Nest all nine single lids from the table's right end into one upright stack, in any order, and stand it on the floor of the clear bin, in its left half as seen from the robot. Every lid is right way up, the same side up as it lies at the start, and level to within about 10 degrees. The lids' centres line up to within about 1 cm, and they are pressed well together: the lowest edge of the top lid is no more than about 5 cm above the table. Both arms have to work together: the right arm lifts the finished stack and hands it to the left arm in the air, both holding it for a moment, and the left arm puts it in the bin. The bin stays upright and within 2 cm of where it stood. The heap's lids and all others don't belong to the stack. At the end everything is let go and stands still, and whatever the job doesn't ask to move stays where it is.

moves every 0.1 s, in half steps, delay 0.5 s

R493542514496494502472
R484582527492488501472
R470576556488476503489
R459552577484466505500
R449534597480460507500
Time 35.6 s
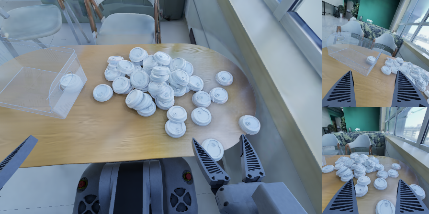C561 R539595284491537592600501509119e532552123 L413589275498535594593467515119e436549114

R447530605478456506500
R453520605482458505500
R463516600484462503500
R473508576488472501500
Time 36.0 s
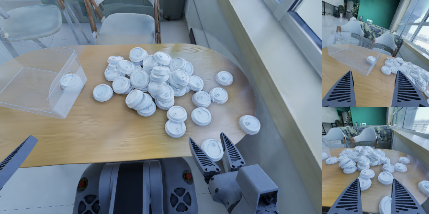C561 R533611292475546585597506525090e541567138 L413589275498535594593467515119e436549114

R486500557492482499500
R492498528496490502500
R499496512
R498498502
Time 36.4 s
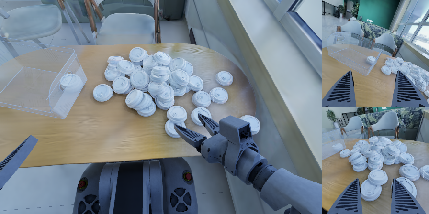C561 R521619309449557565584518551090e559585172 L413589275498535594593467515119e436549114

R496496502
R496496500
R496496500
R498496500
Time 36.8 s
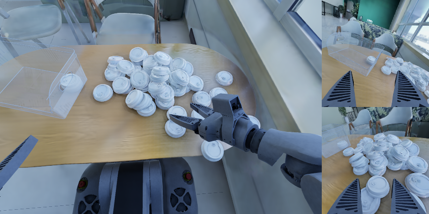C561 R520620316444559558580520556090e566586189 L413589275498535594593467515119e436549114

hold
hold
hold
R495508508
R491520513498500498500
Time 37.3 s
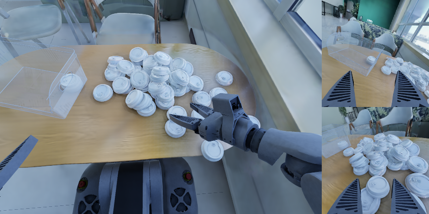C561 R520620316444559558580520557090e566586189 L413589275498535594593467515119e436549114

R491536519
R494542524498502498500
R499538516
R503530508
R506518502
R504512498
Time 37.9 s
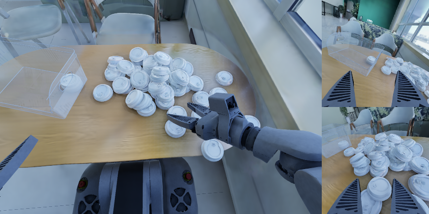C561 R517623318444560557579521557090e565586190 L413589275498535594593467515119e436549114

R504510498498502498465
R504510498498502498465
R504508496498500498485
R504508498498500498494
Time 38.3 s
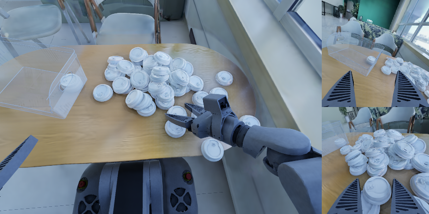C561 R516627320444559557580521557090e564587191 L413589275498535594593467515119e436549114

R502506498498500498494
R502506498498500500494
R502506498498500500504
R502506498
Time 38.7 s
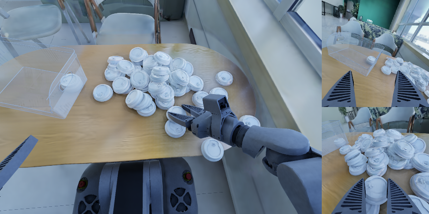C561 R517628320444560558580521557062e564587191 L413589275498535594593467515119e436549114

R502504498
R502504498
R502506498
R502506498
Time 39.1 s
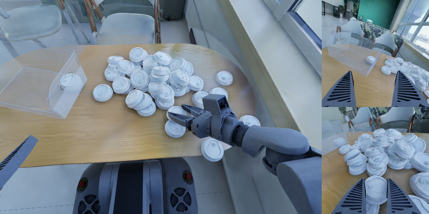C561 R517628320444560557580521557061e564587191 L413589275498535594593467515119e436549114

R502504498
R502504498
R502494498
R502480498
R501468490506504498500
R497458484514508497500
R491478461522512496500
R491492449532516494500
R488510439530518496500
R486520437528516496500
R493530457518510497500
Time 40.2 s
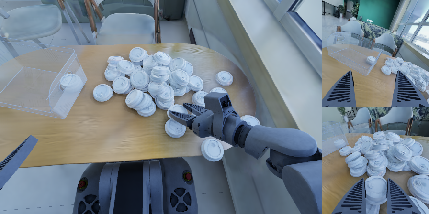C561 R517622319447559561582517555061e561586185 L413589275498535594593467515119e436549114

R498540474506504500500
R501534492
R500524496
R502512498
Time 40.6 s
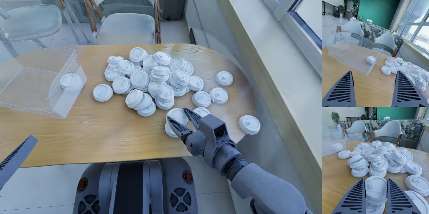C561 R515621311458544580588499547061e554584162 L413589275498535594593467515119e436549114

hold
hold
hold
R500500500500502500530
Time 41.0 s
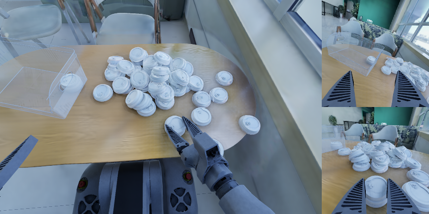C561 R515628308460542581589498545061e550580152 L413589275498535594593467515119e436549114

R500500500500502500530
R500482500500500500518
R502464500
R524464506496504500500
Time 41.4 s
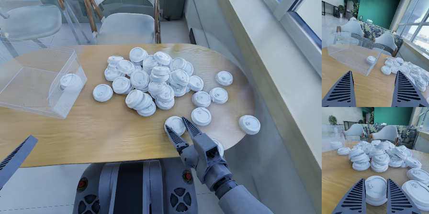C561 R515628308460542581589498545061e550580152 L413589275498535594593467515119e436549114

R541472509492508499500
R567482517488514499500
R583488524486516499500
R584492526486516499500
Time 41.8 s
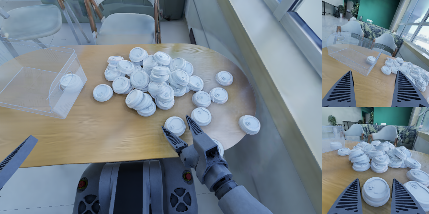C561 R515625308460542582589498545090e550580153 L413589275498535594593467515119e436549114

R580492526486516499500
R561492522490514499500
R541490519494510500500
R519492511
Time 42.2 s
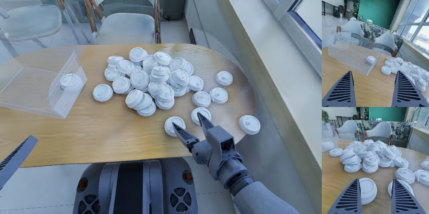C561 R529622310468550581593500536090e551582157 L413589275498535594593467515119e436549114

R504492506
R498494504
R498494504
R498494504
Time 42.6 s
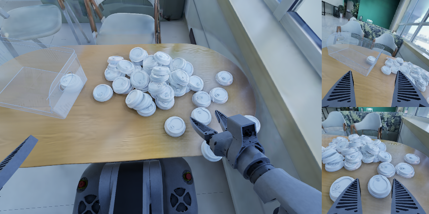C561 R543623313477557579596501527090e552586165 L413589275498535594593467515119e436549114

R498494502
R500496502
hold
R499508508
R497520516
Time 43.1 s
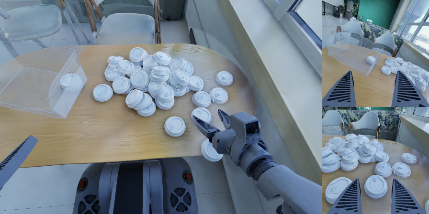C561 R544622314477557579596501527090e552586167 L413589275498535594593467515119e436549114

R492532524
R496540528
R501534520
R501524510
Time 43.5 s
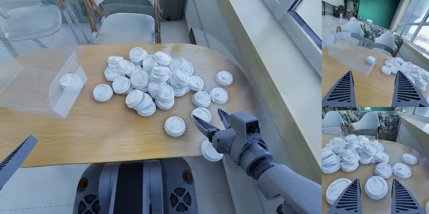C561 R544622315478557579597501526090e552586167 L413589275498535594593467515119e436549114

R502512504
R500504500
R500502500500498500465
R500502500500498500465
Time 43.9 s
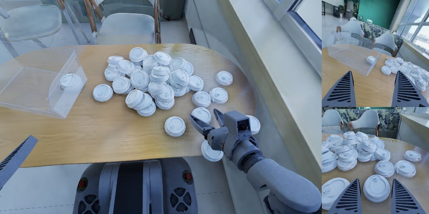C561 R542630319477557579596502526090e551587169 L413589275498535594593467515119e436549114

R502500500500500498484
R502498502500500498490
R500500500500500500491
R500502500500500500491
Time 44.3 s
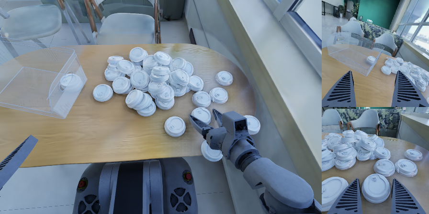C561 R542631319477557579596502527071e551587169 L413589275498535594593467515119e436549114

hold
hold
hold
hold
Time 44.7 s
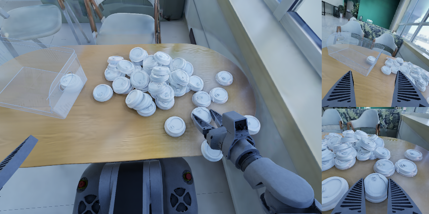C561 R543631319477557579596502527065e552587170 L413589275498535594593467515119e436549114

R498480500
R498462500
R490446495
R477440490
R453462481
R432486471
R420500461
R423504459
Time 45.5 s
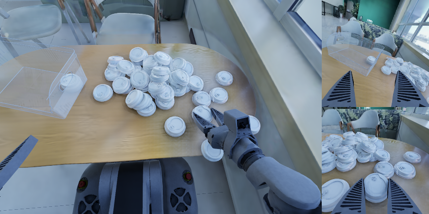C561 R542625318477557579596502527065e551587170 L413589275498535594593467515119e436549114

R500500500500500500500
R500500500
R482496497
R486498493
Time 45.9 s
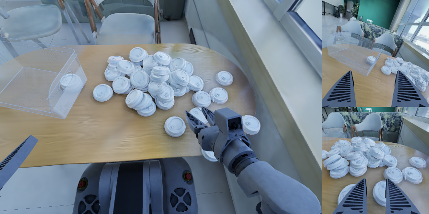C561 R528620314477556580596502527054e547588168 L413589275498535594593467515119e436549114

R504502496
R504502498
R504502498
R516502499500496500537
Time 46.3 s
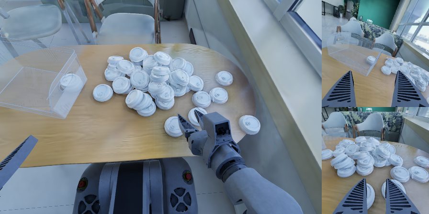C561 R523619312476556580596502528054e545587166 L413589275498535594593467515119e436549114

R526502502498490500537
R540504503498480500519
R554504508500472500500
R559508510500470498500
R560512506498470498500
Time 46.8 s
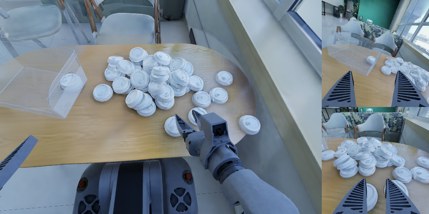C561 R525619312476556579596502528072e547587166 L413589275498535594593467515119e436549114

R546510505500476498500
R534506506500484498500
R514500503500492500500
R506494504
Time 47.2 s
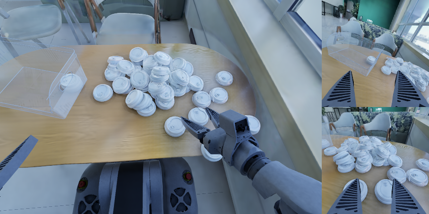C561 R535621313463556574590502544091e560585169 L413589275498535594593467515119e436549114

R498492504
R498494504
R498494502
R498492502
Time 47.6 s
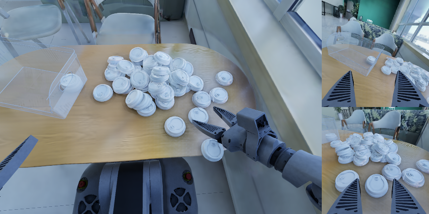C561 R542623313455558568584501554091e570581173 L413589275498535594593467515119e436549114

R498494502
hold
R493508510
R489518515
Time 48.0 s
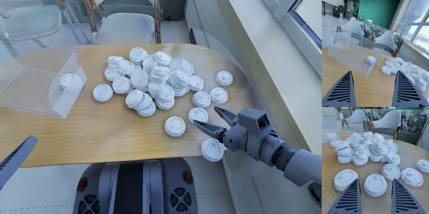C561 R542623314455557568584501555091e571581173 L413589275498535594593467515119e436549114

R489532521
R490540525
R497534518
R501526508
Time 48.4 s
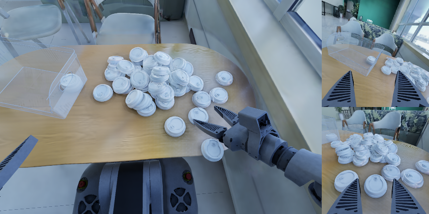C561 R542623314454557568583502555091e571582174 L413589275498535594593467515119e436549114

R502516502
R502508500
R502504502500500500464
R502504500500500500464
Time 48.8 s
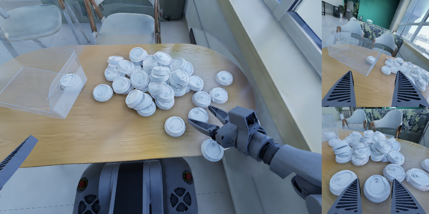C561 R539629318454557568583502555091e570583176 L413589275498535594593467515119e436549114

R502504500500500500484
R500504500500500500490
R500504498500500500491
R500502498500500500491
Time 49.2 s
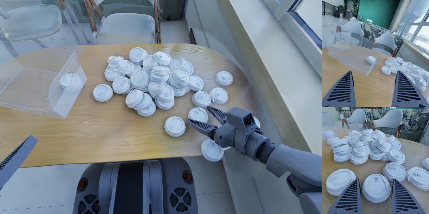C561 R539631318454557568583502555071e569583176 L413589275498535594593467515119e436549114

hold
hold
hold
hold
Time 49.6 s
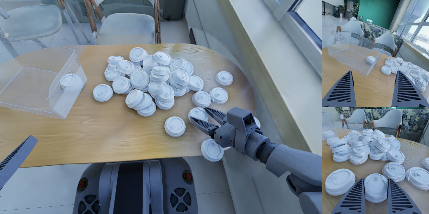C561 R539631319454556568583502555065e569583176 L413589275498535594593467515119e436549114

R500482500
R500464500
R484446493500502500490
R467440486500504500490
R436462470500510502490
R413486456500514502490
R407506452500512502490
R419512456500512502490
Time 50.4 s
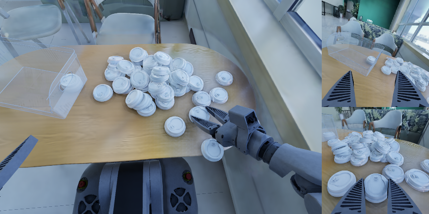C561 R538625318454557568584501555065e568583175 L413589275498535594593467515119e436549114

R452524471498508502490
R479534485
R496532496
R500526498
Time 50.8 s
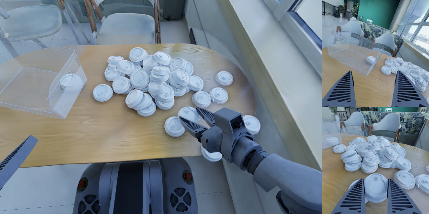C561 R522621311459556572588501548065e561585169 L413589275498535594593467515119e436549114

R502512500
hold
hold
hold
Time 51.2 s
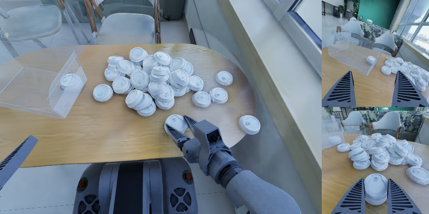C561 R515626307461556573589503546065e554584163 L413589275498535594593467515119e436549114

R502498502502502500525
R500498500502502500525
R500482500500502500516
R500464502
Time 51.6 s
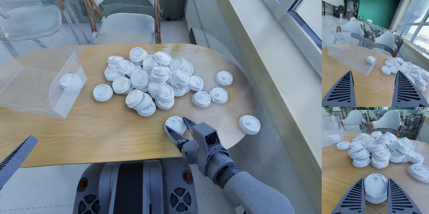C561 R515628307461556573589503545065e554584162 L413589275498535594593467515119e436549114

R513460515500508500500
R522466524500516500500
R537478539502528502500
R545490549502536502500
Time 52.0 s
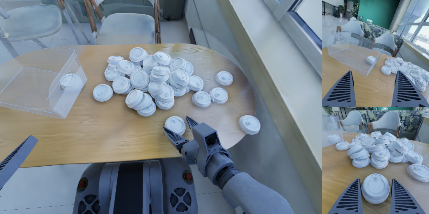C561 R515627307462556573589502545088e553584162 L413589275498535594593467515119e436549114

R556496556500542502500
R560496562500546502500
R560494564500546502500
R558494564502546502500
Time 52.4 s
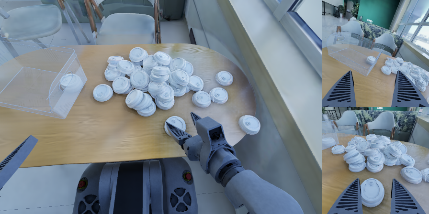C561 R520621311471556577594502534088e547586166 L413589275498535594593467515119e436549114

R552496560502542502500
R542496555502536502500
R527492542502526502500
R514492531502518502500
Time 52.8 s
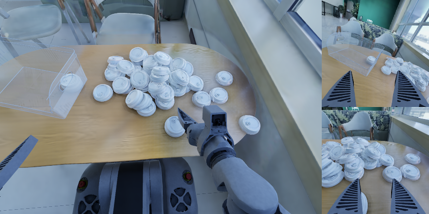C561 R534622322497557582600501503088e530589175 L413589275498535594593467515119e436549114

R507494517502508502500e497500518
R499494508e512504505
R504494504
R504494504
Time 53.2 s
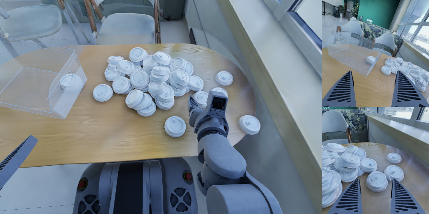C561 R544622332518557580597501477088e516588185 L413589275498535594593467515119e436549114

R502496504
R502496504
R502496502
hold
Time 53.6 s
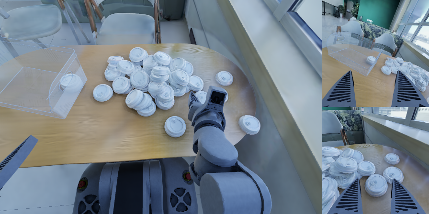C561 R545622333521557579596502474088e514587188 L413589275498535594593467515119e436549114

hold
hold
R503510510
R507520519
R506534524
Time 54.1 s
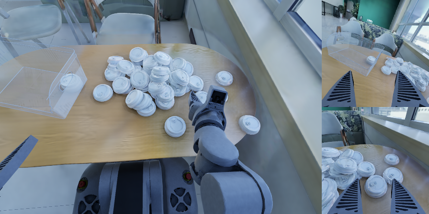C561 R545622334521557580596502474088e515588189 L413589275498535594593467515119e436549114

R506542528
R503538518
R497528508e522508498
R498516502e520506495
R500508498
R494506496500500500467
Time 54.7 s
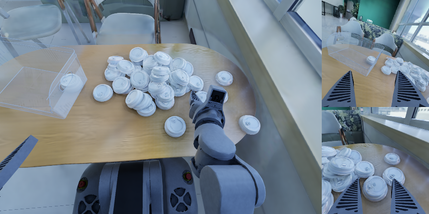C561 R547628338521557580596502473088e516588190 L413589275498535594593467515119e436549114

R494506496500500500467
R494508496498500500486
R494508496498500500494
R496506496498500500495
